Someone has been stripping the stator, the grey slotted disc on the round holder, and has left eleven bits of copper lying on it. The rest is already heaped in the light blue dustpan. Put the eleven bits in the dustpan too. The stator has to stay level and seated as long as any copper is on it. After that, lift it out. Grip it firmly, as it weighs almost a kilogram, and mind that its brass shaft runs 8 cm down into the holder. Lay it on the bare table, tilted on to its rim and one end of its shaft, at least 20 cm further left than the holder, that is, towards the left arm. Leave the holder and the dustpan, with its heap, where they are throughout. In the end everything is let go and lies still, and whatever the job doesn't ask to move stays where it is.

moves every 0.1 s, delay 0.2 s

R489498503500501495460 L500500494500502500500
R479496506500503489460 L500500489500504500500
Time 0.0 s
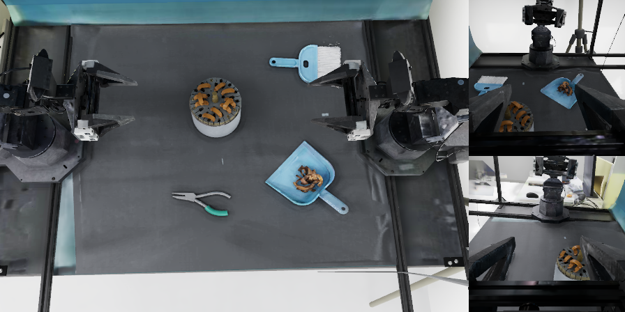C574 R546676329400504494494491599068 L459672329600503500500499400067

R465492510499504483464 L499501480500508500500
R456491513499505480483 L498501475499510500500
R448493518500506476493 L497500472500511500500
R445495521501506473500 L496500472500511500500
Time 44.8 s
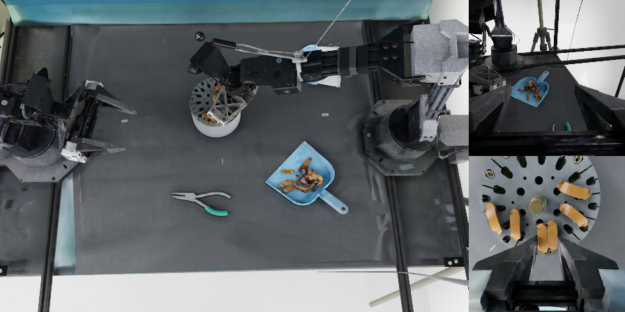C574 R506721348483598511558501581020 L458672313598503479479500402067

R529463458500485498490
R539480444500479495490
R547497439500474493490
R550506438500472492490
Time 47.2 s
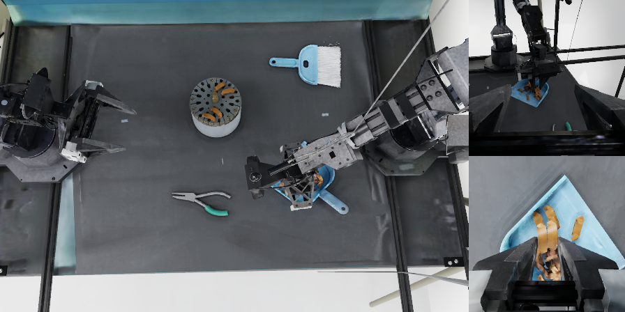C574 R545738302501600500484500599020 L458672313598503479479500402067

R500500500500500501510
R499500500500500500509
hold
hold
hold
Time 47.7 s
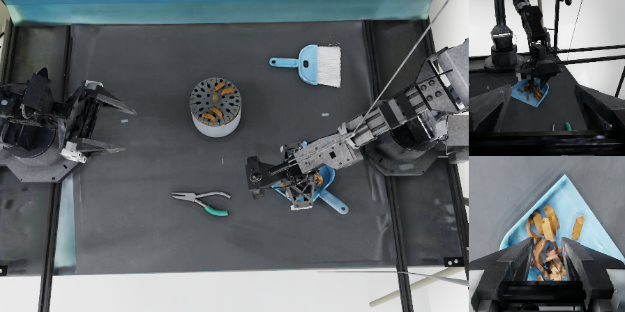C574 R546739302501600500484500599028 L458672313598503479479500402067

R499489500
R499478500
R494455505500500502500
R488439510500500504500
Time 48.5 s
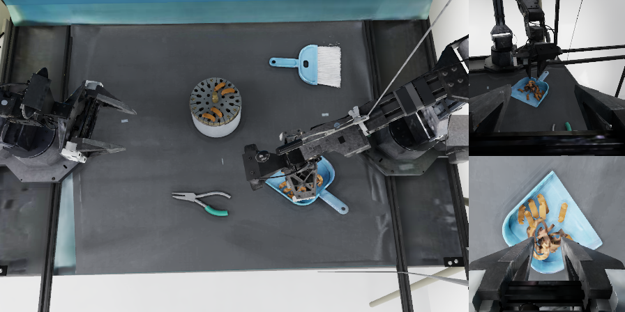C574 R541719309500600501481499598023 L458672313598503479479500402067

R457474565501499506500
R456481565501499505500
R456489567501499505500
R456493567501499505500
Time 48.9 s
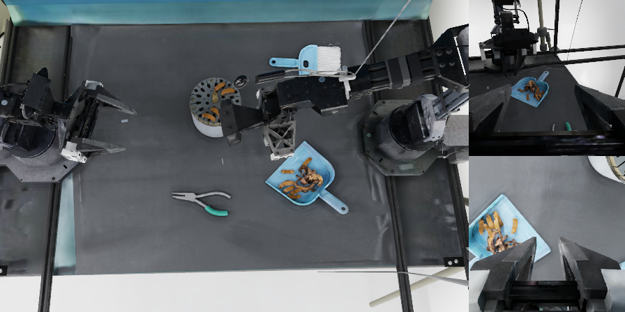C574 R526710330494600502478496597022 L458672313598503479479500402067

R460498560501500504500
R464500554501501504500
R473502540
R479502530
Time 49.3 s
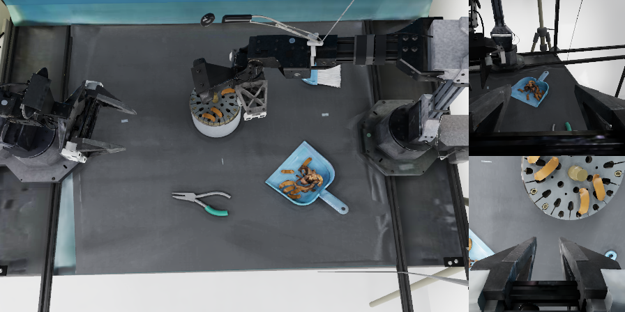C574 R512710351491600504476494597022 L458672313598503479479500402067

R488499517
R493496509
R497494504
R497494502
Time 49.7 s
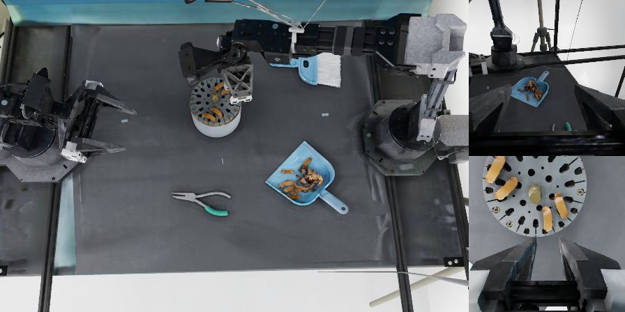C574 R507712357491599504476494597022 L458672313598503479479500402067

R497494502
R498495503
R499497502
R499497501
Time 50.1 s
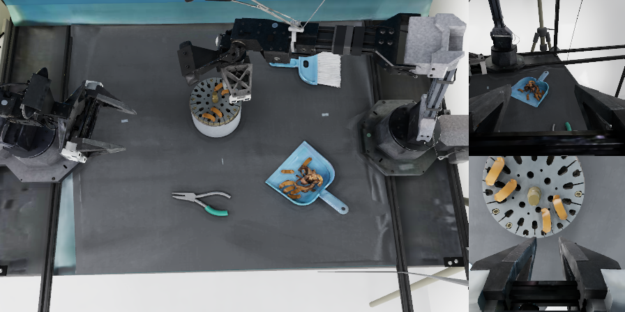C574 R507712358490599504477494597022 L458672313598503479479500402067

R500498501
hold
R500498500
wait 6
R500508499500502500500
R499516498500504500500
R500525497500504499500
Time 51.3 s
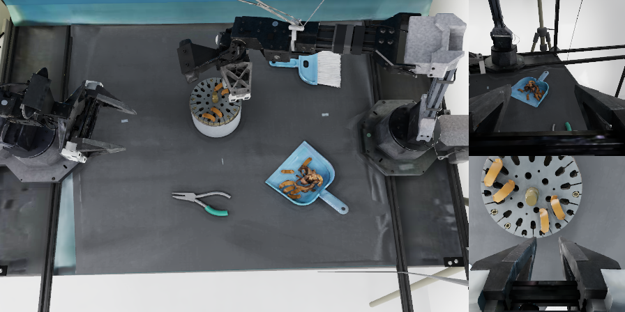C574 R506711358489599504477494597022 L458672313598503479479500402067

R502532497500503498500
R503532497500501497500
R503528496
R503521496499500497500
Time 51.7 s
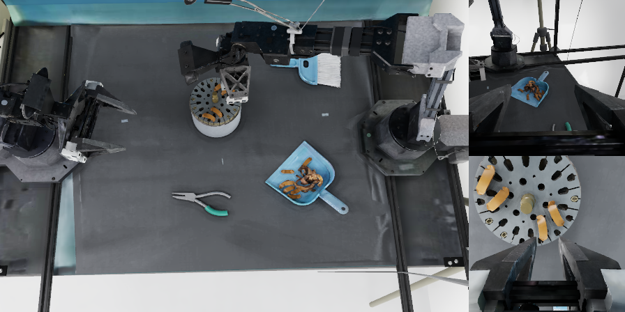C574 R506717359487599505481493598022 L458672313598503479479500402067

R503515496
R503511495
R503511496
R503511495
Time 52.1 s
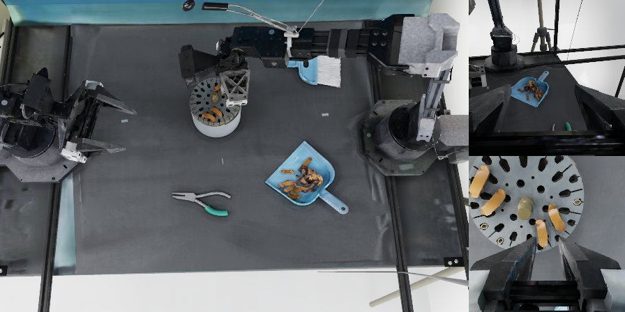C574 R506719359487599505481493598022 L458672313598503479479500402067

R503511496
R502508497
R501505497
R501503498
R501501499
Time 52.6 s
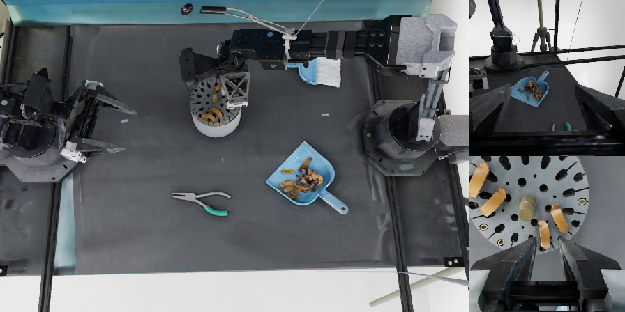C574 R506722358489599504481494598022 L458672313598503479479500402067

hold
hold
hold
R500500500500500500478
R500499499500500500478
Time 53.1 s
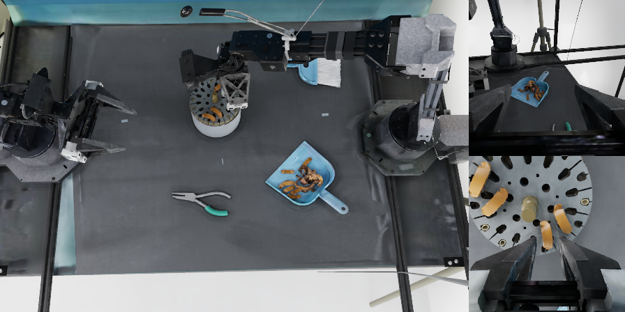C574 R506722358490599504481494598022 L458672313598503479479500402067

R500500500500500500490
R500500500500500500491
R500499500500500500491
R500500500500500500491
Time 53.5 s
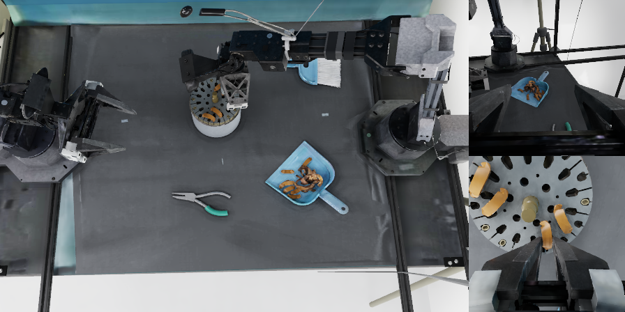C574 R506722358490599504481494598010 L458672313598503479479500402067

R500489500
R500477500
R508463487
R515453473501498501491
R527462454501496501491
R538481441500494499491
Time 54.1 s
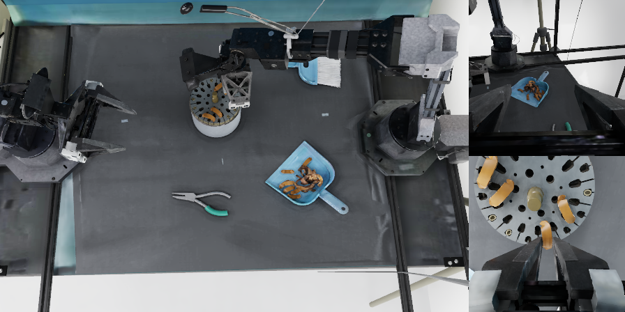C574 R509714354492600504481495598010 L458672313598503479479500402067

R544499436500493498491
R545507436500493498491
R544515438499493497491
R543520440499493497491
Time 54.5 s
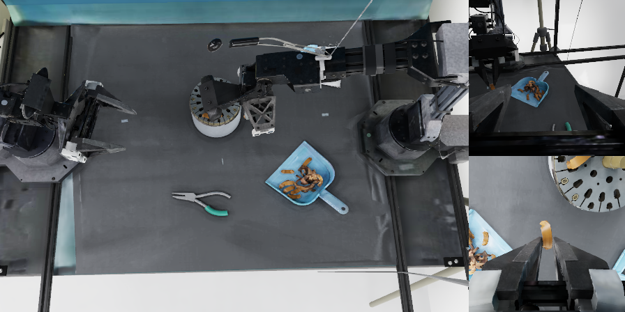C574 R524712332495600503474496597010 L458672313598503479479500402067

R540531445499494497491
R536539448499494498491
R525548464499495498491
R516553478499497499491
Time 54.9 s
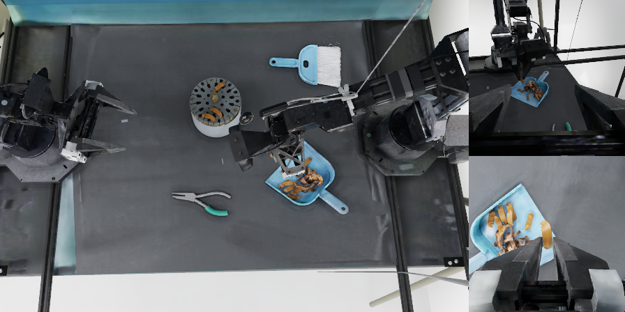C574 R539722312499600501467498594010 L458672313598503479479500402067

R508547493
R504537499
R502522501
R502511501
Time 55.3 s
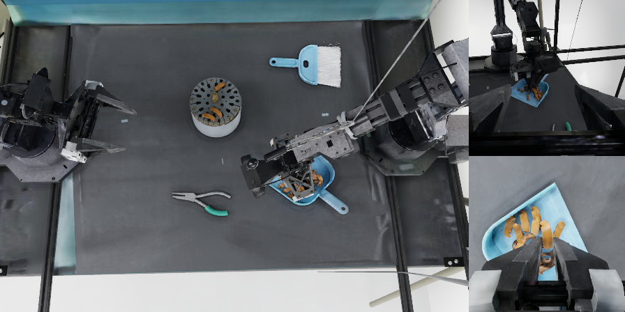C574 R543737307499600500464499593010 L458672313598503479479500402067

R502505501
R502504501
R503504501
R502504501
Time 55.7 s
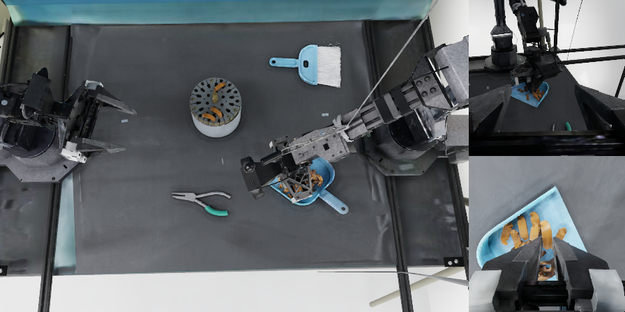C574 R543739307499600500464499593010 L458672313598503479479500402067

R502503501
R502502501
hold
hold
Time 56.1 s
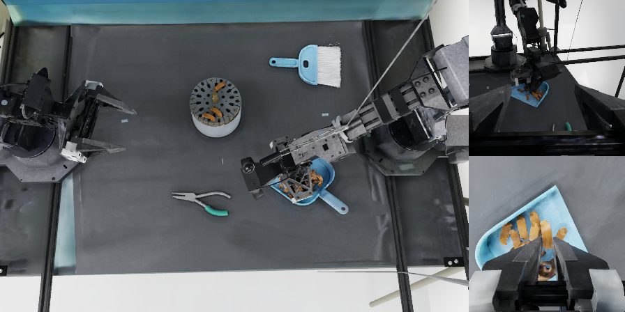C574 R543740307500600501464499593010 L458672313598503479479500402067

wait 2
R499500500500500500514
R500500500500499500511
R500500500500500500509
hold
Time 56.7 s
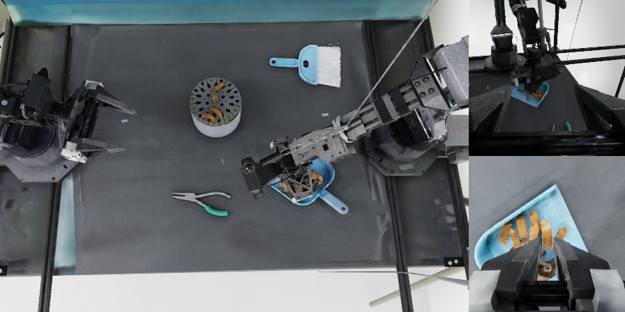C574 R543740307500600501464499593015 L458672313598503479479500402067

hold
hold
R499488500
R499477500
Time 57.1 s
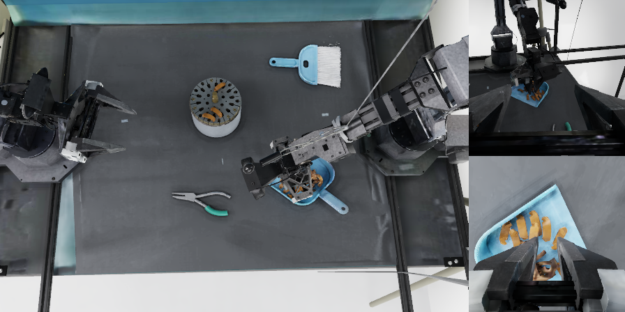C574 R543740307500600501464499593019 L458672313598503479479500402067

R494454505500498501500
R487437510500497502500
R476435527499495502500
R466441542499494503500
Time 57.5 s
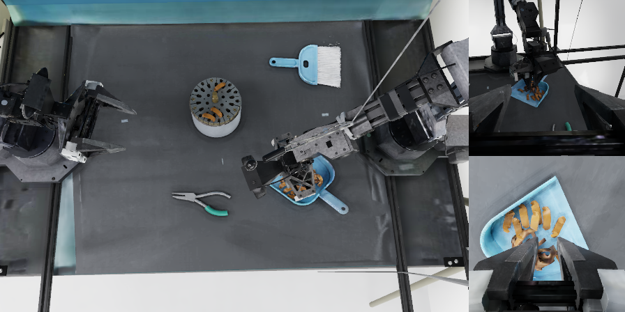C574 R543729308503600502462499592019 L458672313598503479479500402067

R458452555499494503500
R454460559500493502500
R453471561500492501500
R452477562500492501500
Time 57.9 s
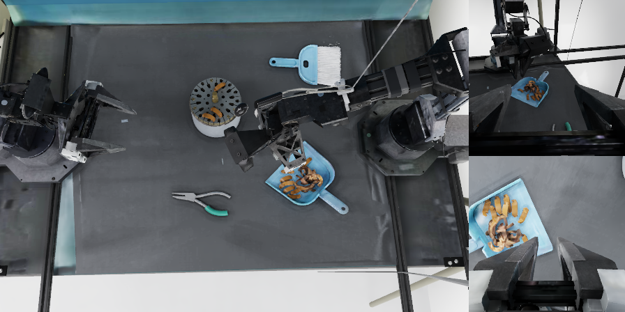C574 R530713324501600501453499588019 L458672313598503479479500402067

R453485564500493501500
R452491565500493501500
R456497559500494501500
R461501554500496502500
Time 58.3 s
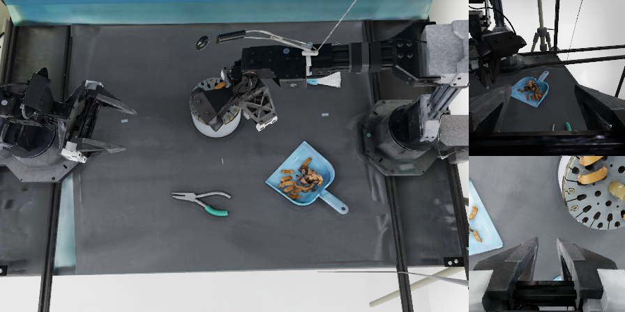C574 R516708342502600501444500583019 L458672313598503479479500402067

R471503539500498502500
R479503529
R487499516
R493495508
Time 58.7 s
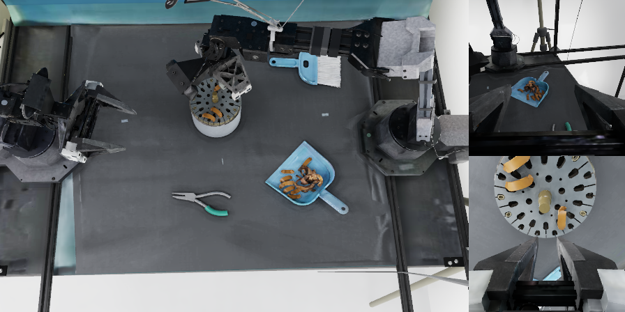C574 R503712360502600501440500580019 L458672313598503479479500402067

R497493504
R498492503
R498493503
R498492503
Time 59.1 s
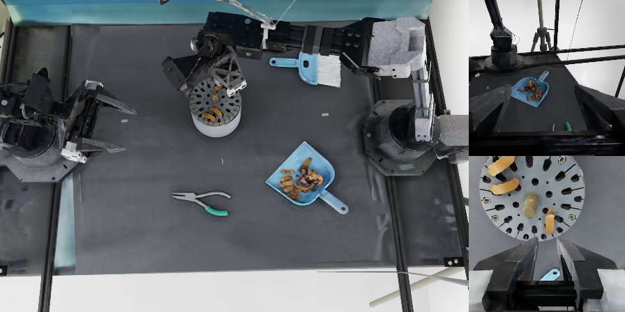C574 R502713361502600501440500580019 L458672313598503479479500402067

R498493503
R499494502
R500496501
R500497500
